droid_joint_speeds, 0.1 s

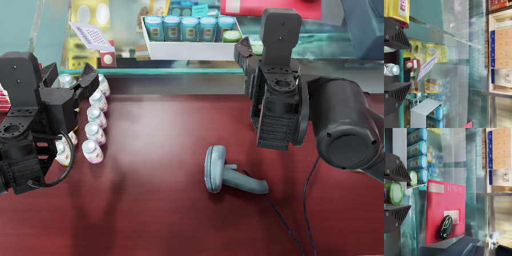R joints -54 -46 53 -121 -104 28 -79, 565 -146 246, 82 -3 -58, -3 -100 0, 39. L joints 95 106 85 -136 107 8 63, 518 209 230, 82 0 -57, 0 -100 0, 56. Camera 149 2 868, 37 -3 -93, -1 -100 2

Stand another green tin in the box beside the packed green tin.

[-0.30, 0.44, 0.12, 0.49, 0.02, 0.17, -0.01, 0.74, 0.00, 0.00, 0.00, 0.00, 0.00, 0.00, 0.00, 0.48]
